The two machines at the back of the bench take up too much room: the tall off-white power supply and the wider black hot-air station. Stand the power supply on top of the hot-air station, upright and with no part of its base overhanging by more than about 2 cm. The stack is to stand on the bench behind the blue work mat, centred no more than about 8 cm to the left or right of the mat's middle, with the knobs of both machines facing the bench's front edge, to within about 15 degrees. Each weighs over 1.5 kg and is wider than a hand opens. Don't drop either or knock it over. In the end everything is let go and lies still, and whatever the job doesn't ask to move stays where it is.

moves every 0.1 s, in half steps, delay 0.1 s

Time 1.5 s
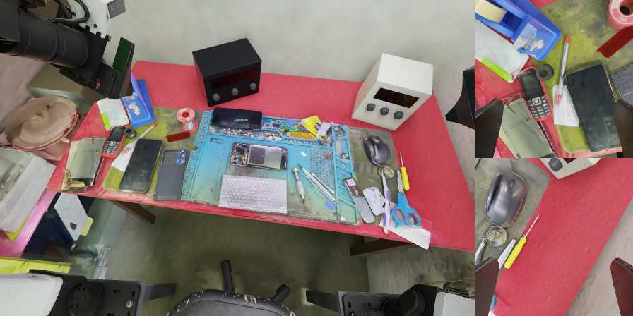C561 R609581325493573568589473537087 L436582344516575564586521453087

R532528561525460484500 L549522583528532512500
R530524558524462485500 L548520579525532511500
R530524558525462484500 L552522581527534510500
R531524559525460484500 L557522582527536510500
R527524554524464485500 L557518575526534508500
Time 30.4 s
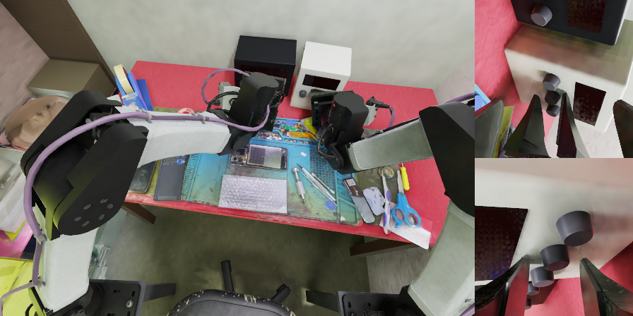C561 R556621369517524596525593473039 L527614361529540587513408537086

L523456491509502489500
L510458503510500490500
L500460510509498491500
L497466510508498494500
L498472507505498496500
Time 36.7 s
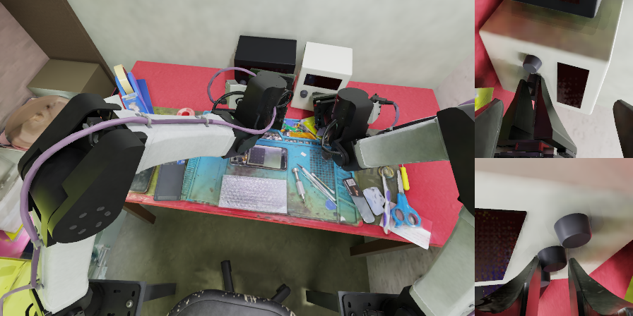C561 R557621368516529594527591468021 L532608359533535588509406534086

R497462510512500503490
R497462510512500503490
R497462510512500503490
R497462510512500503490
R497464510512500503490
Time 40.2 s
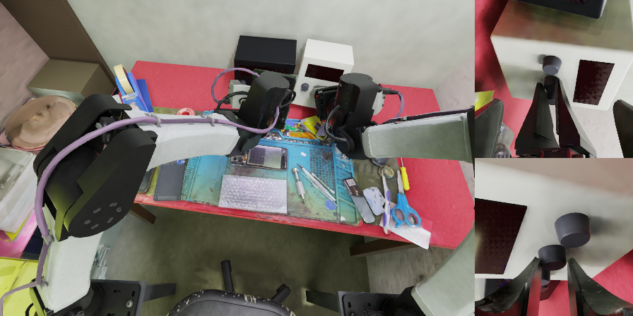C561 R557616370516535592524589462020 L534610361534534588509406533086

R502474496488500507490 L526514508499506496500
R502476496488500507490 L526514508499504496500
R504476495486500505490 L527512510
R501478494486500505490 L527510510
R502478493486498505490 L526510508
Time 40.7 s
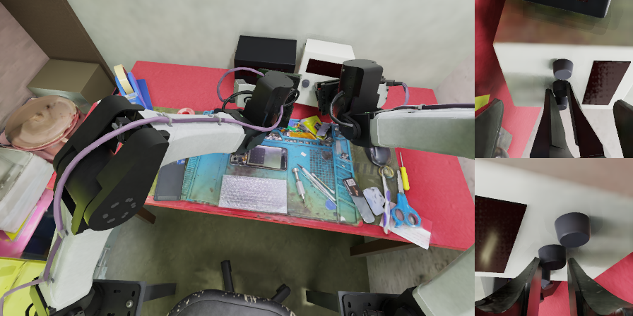C561 R557613370515543589522587455020 L537611363535533587508406533086

R501480492486498505490 L525514507
R501482492488498504490 L521516502
R501484492488500504490 L521518502496504501500
R500484490486500505490 L521520502496504501500
R502486489488500504490 L521518502
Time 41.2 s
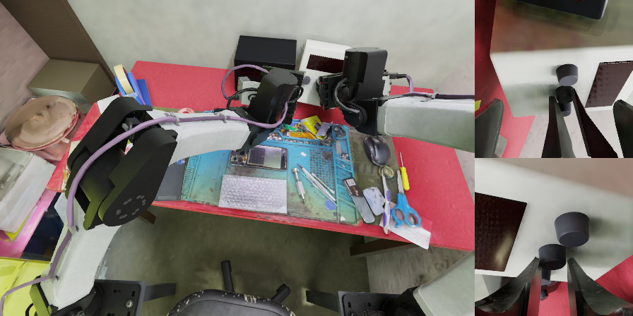C561 R557611371514549586519584449020 L540611366536532588507406532086

R502488489491498501490 L518518497
R502492489494498502490 L514518495
R502494489 L512516493
R502494489 L512514493
R502496489 L512514493
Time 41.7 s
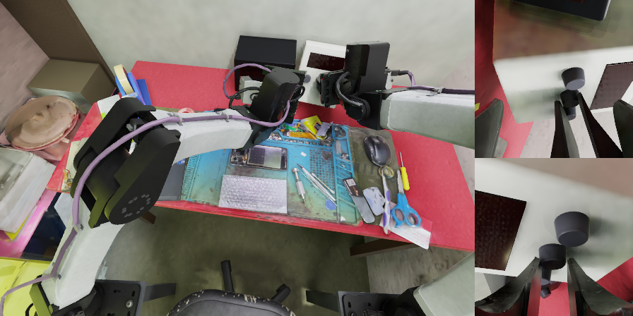C561 R557610371514551585518583447020 L541612366536533588507406532086

R503496490 L512514493
R502498493 L510510493
L505502496
hold
L500496503
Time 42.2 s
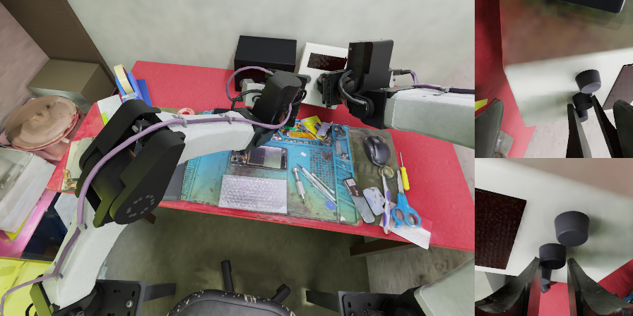C561 R557609369513553584518582445020 L542614365537534586509406533086

L498496504
L498496504
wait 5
L501502502
L506504501
L508506501
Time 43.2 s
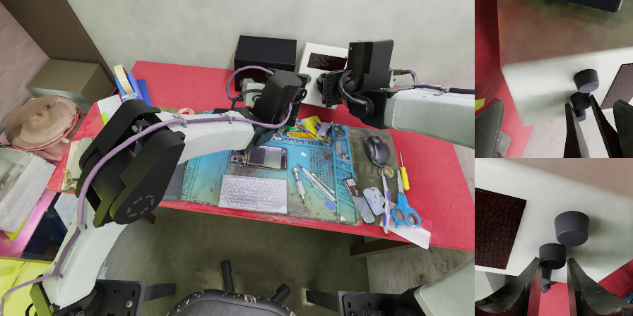C561 R557609369513553584518582445020 L543614365537534586508406533086

L510510500499500498500
L514514505
L514514509
L513514515
L509514513
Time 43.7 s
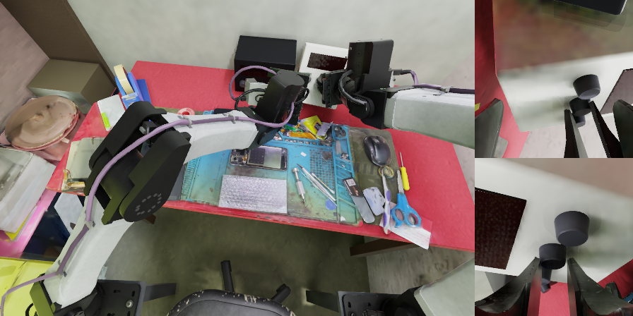C561 R557609369513553584518582445020 L545614367538533587506406533086

L505514511
L504514509
L504514509
L505514511
L505512511
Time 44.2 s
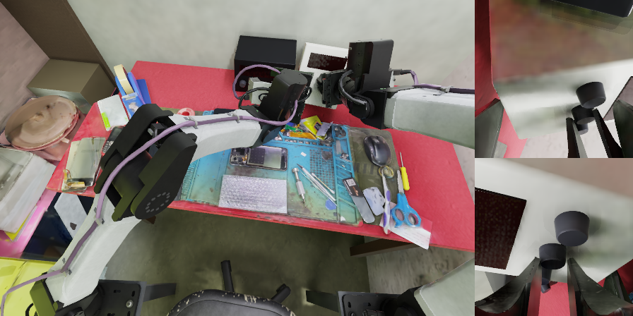C561 R557609369513553584518582446020 L547616369538533586506406533086

L501510509
L499508506
L496508505
L495508504
L495508504
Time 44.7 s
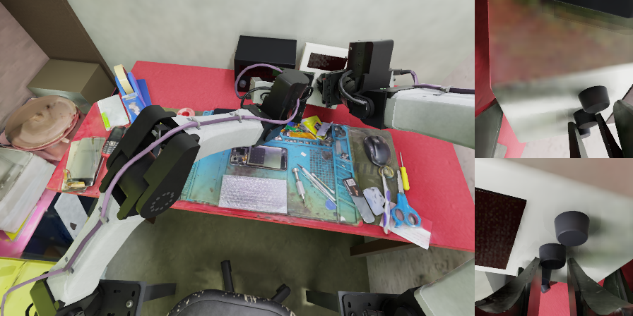C561 R557609369513553584518582446020 L548616370538533586507406533086

L495508504
L495508504
L495506504
L495504504
L495502504
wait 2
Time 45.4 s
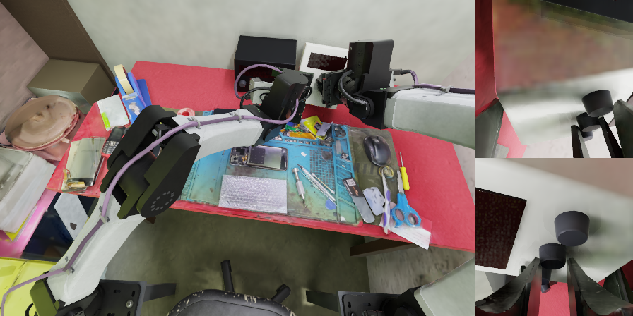C561 R557609369513553584518582446020 L547617370538534586507406534086

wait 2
L497502502
L491504504
L491504504
L492504503
L496504501
L499504498
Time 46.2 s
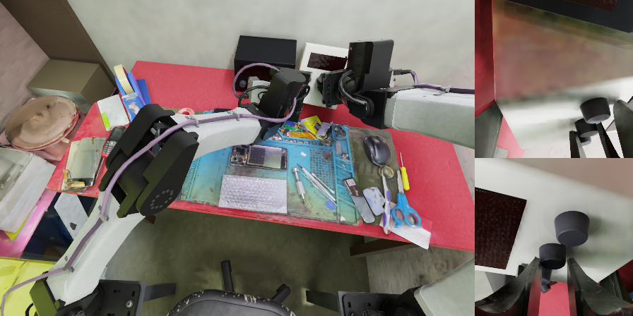C561 R557609369513553584518582446020 L546617371538534586507406534086

L499504498501500502460
L499504498501500502460
R500504500 L499502498501500502460
L499502498501500502460
L499502498501500502460
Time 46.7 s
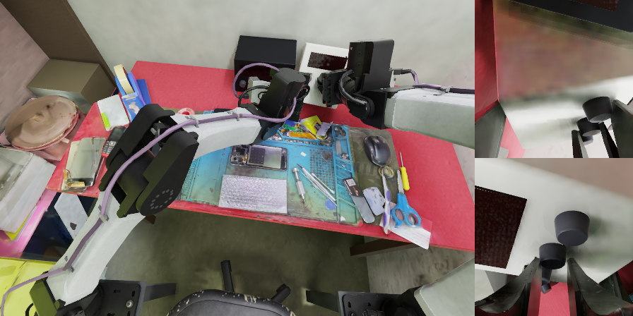C561 R557608369513553584518582446020 L547617371538534586507406534081

hold
hold
hold
hold
hold
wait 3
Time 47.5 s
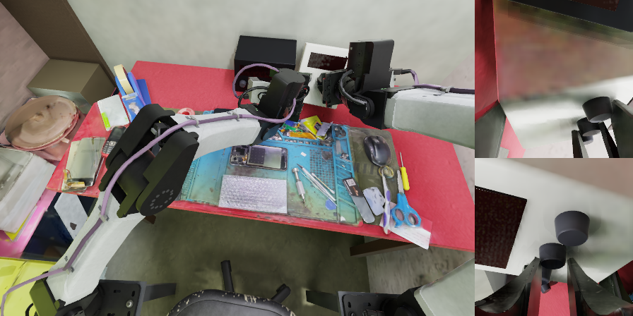C561 R557608369513553584518582446020 L546617371538534586507406534081

R500510500 L499496498
R500516500 L499492498
R500516500 L499492498
R500516500 L499492498
R500516500 L499492498
R500516500 L499492498
R500514500 L499492498
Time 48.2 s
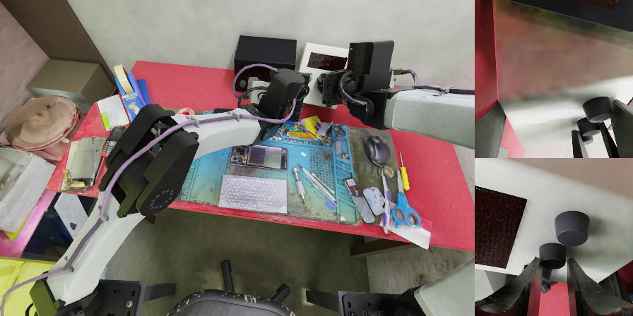C561 R557608369513552584518582446020 L546617371538534586507406534081

R500514500 L499492498
R500514500 L499494498
R500514500 L499494498
R500514500497502500515 L499494498
R500516500497502500515 L499494498
R500514500497500500514 L499494498
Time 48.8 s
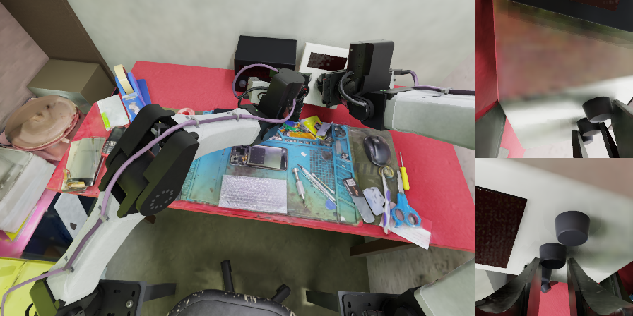C561 R557608370512551585518583448027 L546617371538534586507406534081

R502526493492502499500 L497494500
R502526493492500499500 L498494501
R502526493492502499500 L498494501
R502526493492500499500 L500494500
R502522493492500499500 L499494498
R502520493492500499500 L498492501
R503512483492500499504 L498492501
R502506472492500499500 L498494501
R503500460492500499506 L500494500
